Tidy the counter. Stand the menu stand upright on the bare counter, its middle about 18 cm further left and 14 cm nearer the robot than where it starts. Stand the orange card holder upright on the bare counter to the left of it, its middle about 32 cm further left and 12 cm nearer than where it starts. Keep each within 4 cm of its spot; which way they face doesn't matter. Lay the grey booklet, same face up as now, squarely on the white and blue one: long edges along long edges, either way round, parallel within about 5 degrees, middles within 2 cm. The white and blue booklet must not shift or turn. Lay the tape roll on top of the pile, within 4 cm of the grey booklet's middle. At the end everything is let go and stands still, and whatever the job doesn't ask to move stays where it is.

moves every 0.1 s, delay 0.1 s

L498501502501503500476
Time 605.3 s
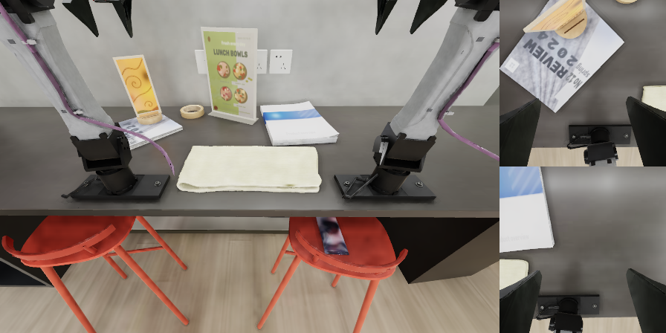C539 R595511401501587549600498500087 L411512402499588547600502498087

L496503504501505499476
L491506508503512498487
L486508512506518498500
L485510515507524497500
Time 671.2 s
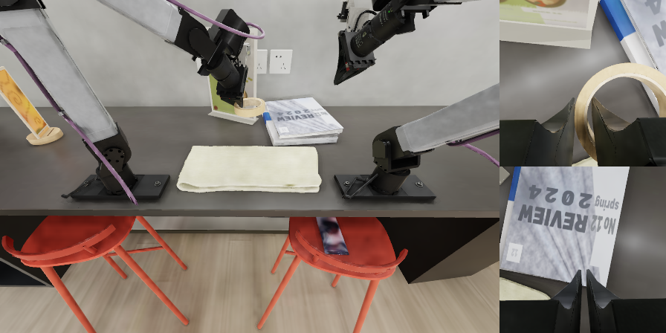C539 R566541397475566571595501531005 L493559401529564571594497465016

R505481501507479505500 L523511496499499504490
R504477503508479505500 L525511500499500504490
R507474505509479505500 L529511503499501504490
R506472508510481505500 L527511504499501504490
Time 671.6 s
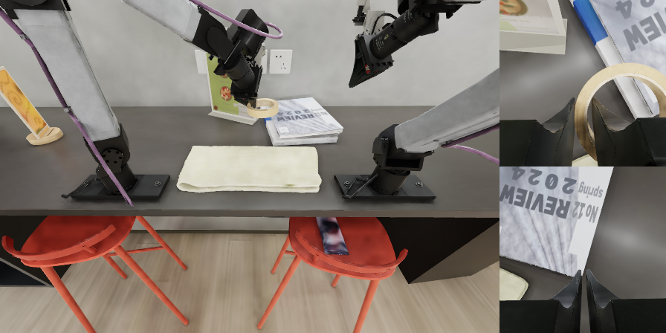C539 R577542395471568568592501538005 L504559400531564570592497462016

R499471510511481505500 L527513507499502504490
R495472510511483505500 L528514512499502504490
R495474510510485505500 L530514514499503505490
R491475509509488505500 L529515519499504505490
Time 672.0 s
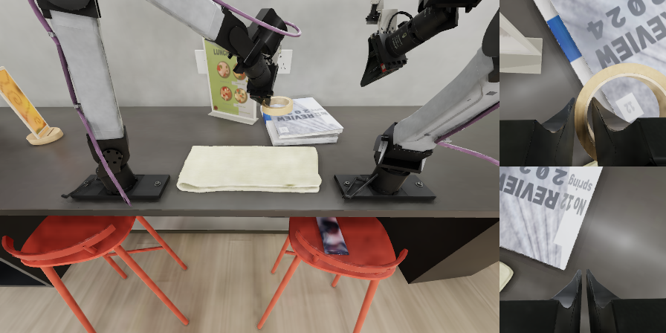C539 R584541395466568565589500546005 L516559404533563570591496460016

R487475510509489506500 L527516523499504506490
R485475510509491506500 L521518523498504506490
R485476510508493506500 L516520527498503506490
R485476509508493507500 L512520534498502506490
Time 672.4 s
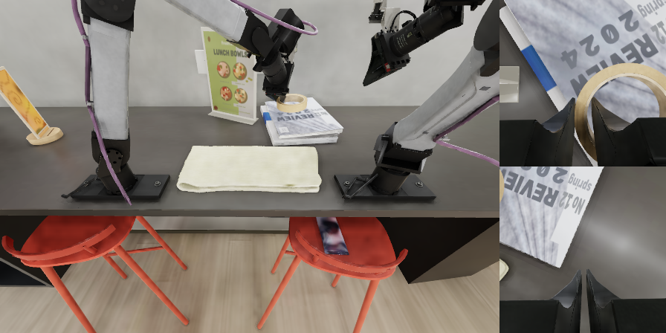C539 R585541395464567565587499549005 L528559410537563569590496456016

R485477509507494507500 L509520533498502506490
R485481507506494506500 L509522532498502506490
R488488505504496505500 L508524528498502506490
R491493503502497504500 L507524525498502506490
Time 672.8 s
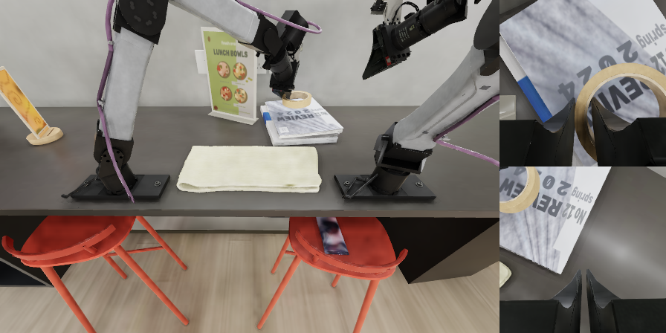C539 R584536397460563567585498552005 L534560420537562569589496455016

R494496502501498503500 L503528520497502506490
R497498501 L500530516497501506490
L498530512497501506490
L496531509498501506490
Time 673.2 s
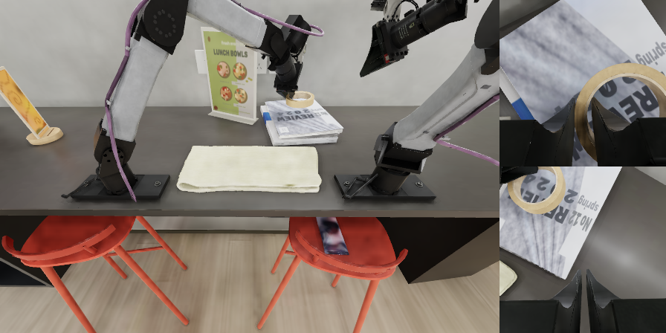C539 R582535398457561567584500554005 L538562426538562568589496454016

L494530507498501506490
L494528507498500505490
L493529507498500505490
L492528507498500505490
